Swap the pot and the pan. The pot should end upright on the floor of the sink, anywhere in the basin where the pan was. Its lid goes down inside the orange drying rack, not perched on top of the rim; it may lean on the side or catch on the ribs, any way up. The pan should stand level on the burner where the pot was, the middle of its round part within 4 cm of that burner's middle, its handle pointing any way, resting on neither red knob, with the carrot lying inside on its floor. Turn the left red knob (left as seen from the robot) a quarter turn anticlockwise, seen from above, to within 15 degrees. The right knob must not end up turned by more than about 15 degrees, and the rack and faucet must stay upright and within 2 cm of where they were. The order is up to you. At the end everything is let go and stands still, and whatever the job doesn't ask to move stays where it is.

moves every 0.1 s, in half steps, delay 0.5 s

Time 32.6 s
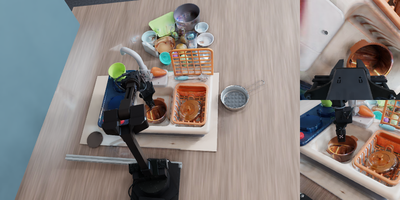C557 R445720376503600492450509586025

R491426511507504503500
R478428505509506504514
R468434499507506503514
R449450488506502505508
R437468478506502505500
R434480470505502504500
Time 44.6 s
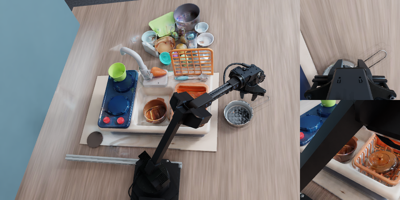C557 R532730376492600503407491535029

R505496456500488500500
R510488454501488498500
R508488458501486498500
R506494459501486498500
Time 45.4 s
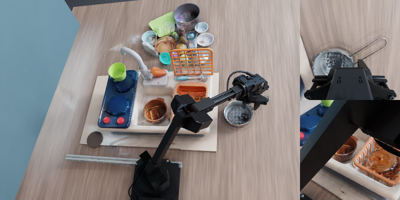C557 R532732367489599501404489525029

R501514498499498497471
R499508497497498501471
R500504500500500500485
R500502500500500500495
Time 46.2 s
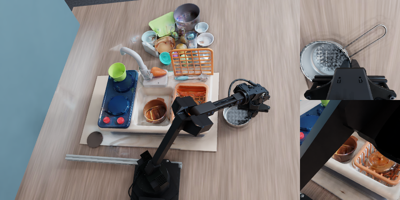C557 R532736362491600502402491519006

R504444539
R503438546
R500460533
R500480515
R498490504
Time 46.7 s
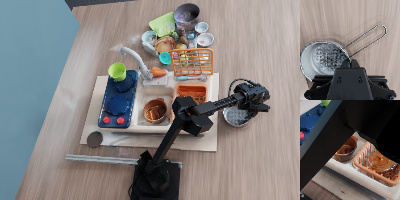C557 R533735363490599502402490519006

R498490504
R498492504
R498492504
R501494503
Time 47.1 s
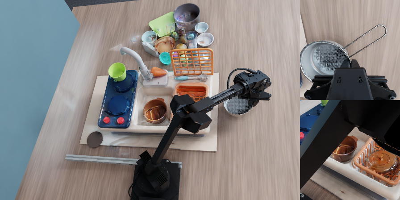C557 R534728369490600502402490517006

R499496502
R499498502
R499500502
hold
R501474507
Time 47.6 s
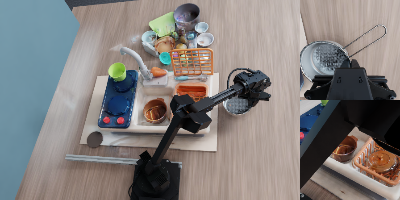C557 R533728369490599502402490519006

R502448514
R504438520
R502430521
R494428517501502498495
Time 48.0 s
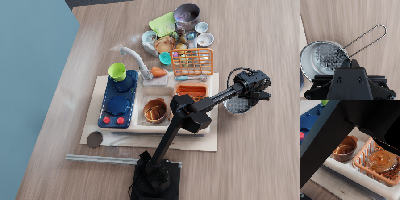C557 R534727369490599502402490520006

R489426515
R474432510
R462440502502502496495
R446454493
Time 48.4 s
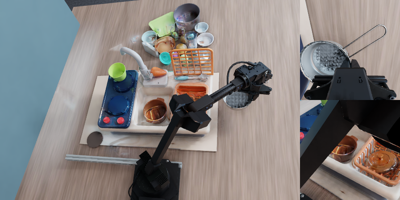C557 R533719371488599501403488520006

R436470486
R432484485
R433490483501502498495
R433492483
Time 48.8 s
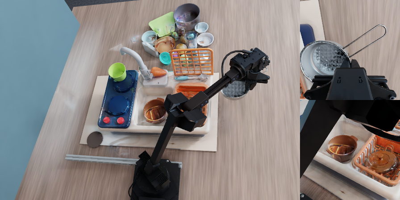C557 R530706374489599502403489521006

R432492485
R431494486
R432494491503502497495
R433494494
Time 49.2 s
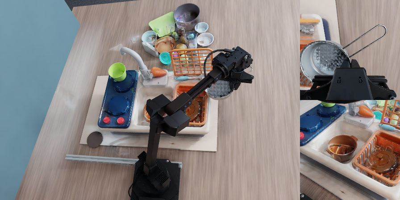C557 R519701371488599501403489522006

R430496495
R430496495
R431494497501500498495
R431496502
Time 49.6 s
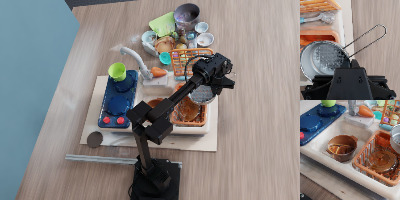C557 R503700368488599500403489524006

R432496504503500499495
R430496503
R430496503
R430498503503500499495
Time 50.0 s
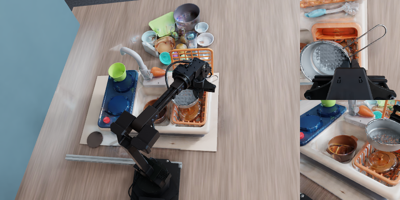C557 R489699367489599500404489525006

R430498503
R432496504
R432496504503500499495
R432498504
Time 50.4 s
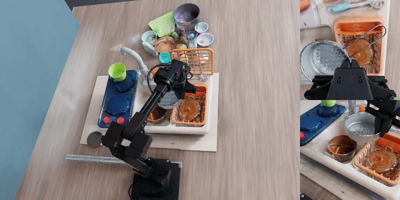C557 R475698368489599500404490526006

R432498504
R429498505
R429498505502500501495
R432498504
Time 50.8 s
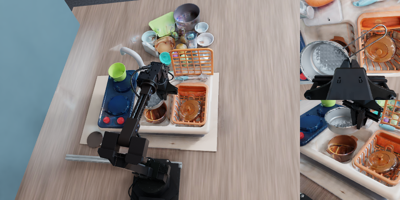C557 R461697369490599500404490527006

R432498504
R458500505
R466506507
R464514508
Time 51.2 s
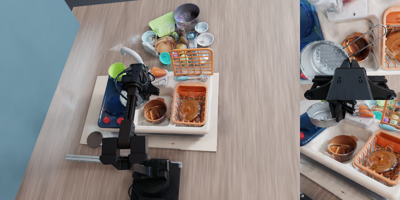C557 R447697370489599500405490528006

R462516507502500501495
R476512504
R489516504
R494522504
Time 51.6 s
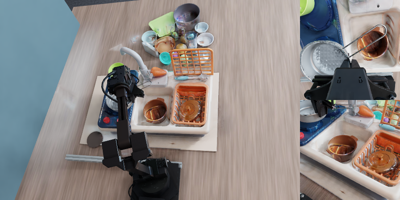C557 R436696369489599501404489527006

R495522502
R496524498
R497520501
R497520501
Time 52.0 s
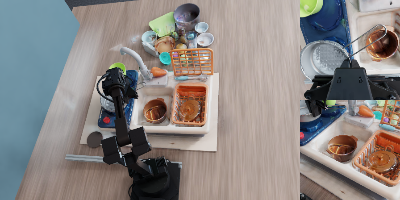C557 R430698371488599502405488529006

R496520498
R496518498
R498510499498500499520
R498508499500500500520
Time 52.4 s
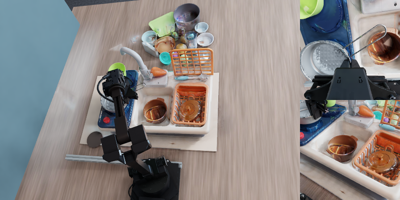C557 R429700371488599503405488528006

R498506499500500500515
R500506500
R498506499
R498506499
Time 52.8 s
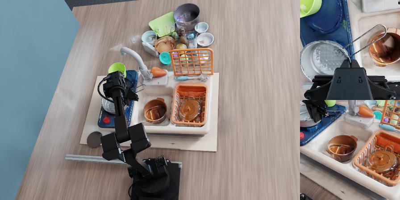C557 R429703371488599503405488529008

R501506498
hold
hold
hold
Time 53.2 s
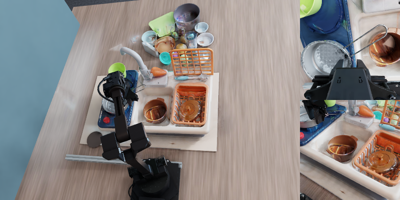C557 R429703371488599503405488529025

hold
R500476500498516499500
R501454503498530499500
R506440505499534497500
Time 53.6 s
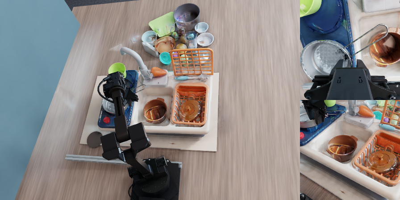C557 R429704371488599503405488529025

R512442508501534498500
R526454510501534498521
R541466512501536498521
R557478515501540498512
R565486516499538497500
R565488516500538496500
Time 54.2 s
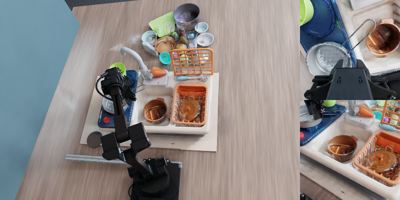C557 R429698371490599501413491549025

R565490516499540497500
R559492520499540497500
R556494526499540497500
R546498530496538498500
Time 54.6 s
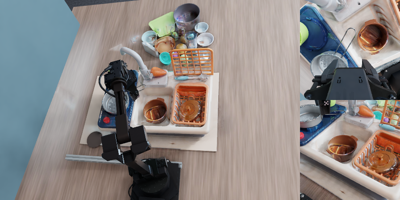C557 R437694373491600502428492569046

R541500536496538498500
R530502545496538498500
R524504548497538497500
R517504554497536497500
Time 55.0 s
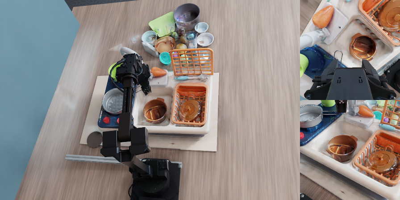C557 R448692376493600505449492586046

R514506557496538498500
R511510553496534498500
R511512544496526498500
R510508535497522497500
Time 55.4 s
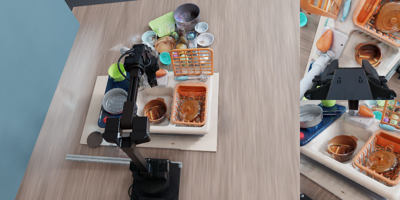C557 R454692384495600505475494597046

R507504519498514499500
R507508510498508499500
R506512507
R506514507501504498500
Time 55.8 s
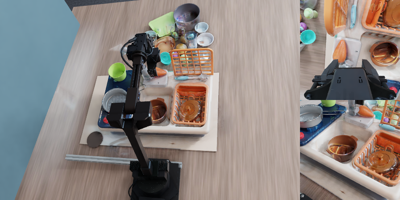C557 R455695395496600504500496600046

R506510507501506498500
R506510507
R506512507500504500500
R506512505
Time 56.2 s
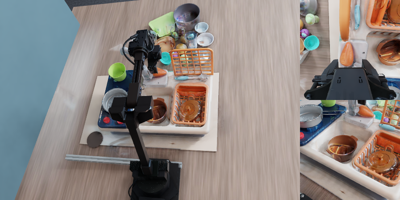C557 R456697398497600502508498600046

R505506504501504498500
R507502503
R506498501
R506498501
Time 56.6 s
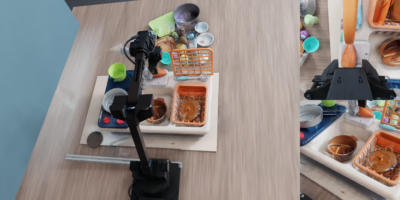C557 R456699400497600502511498599046

R506498501
R506498501
R504498502
hold
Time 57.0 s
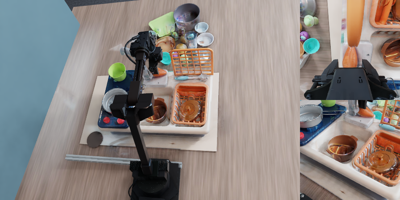C557 R456701400497600502513498599046

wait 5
R503514499500504500500
R505530498500506500500
R505538498500508500500
R506540496497508501500
R502526496497504501460
R501512498500502500460
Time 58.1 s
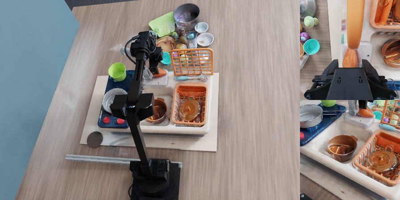C557 R456701401498600503513497599046

R498504499500500500468
R498502499500500500472
R499502497499500502472
R498502499500500500472
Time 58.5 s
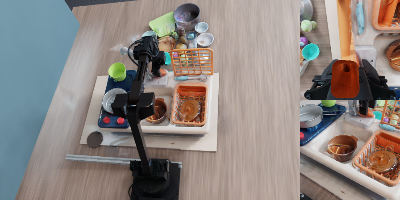C557 R458707401498600504518497598039

R504478500
R508454501
R513440500
R517434501
R511458500
R504478502
R500488500
